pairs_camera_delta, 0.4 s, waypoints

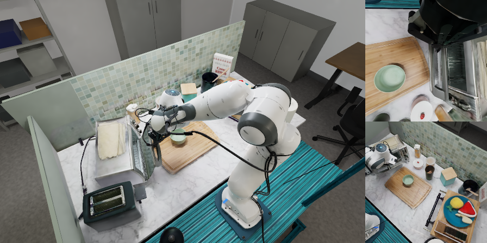R -160 139 1109, -30 69 66, -92 -3 -39, 1. Camera 1100, 0 -65 -76

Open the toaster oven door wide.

position x=+33 y=+9 z=+23 rotation rx=-2.3 ry=-9.9 rz=+6.8 grip=-1
